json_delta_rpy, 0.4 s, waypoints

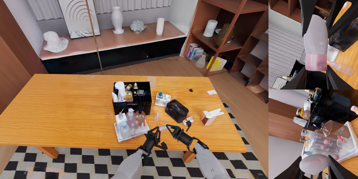R 563 -153 213, 70 70 -12, 16 -32 -93, 39. L 555 -90 191, 82 -58 1, -24 -35 -91, 30. Base. Camera 158 61 999, 68 1 -73, 0 -100 0

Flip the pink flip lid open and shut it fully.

{"right": {"position": {"x": 2.2, "y": -2.1, "z": -0.2}, "rotation": {"roll": 0.0, "pitch": -0.4, "yaw": 3.6}, "grip": 0.00}, "left": {"position": {"x": 0.3, "y": 0.4, "z": -0.6}, "rotation": {"roll": 2.1, "pitch": -2.5, "yaw": -3.4}, "grip": 0.22}, "base": {"forward": -0.2, "left": -0.1, "turn_left": 0.0}}
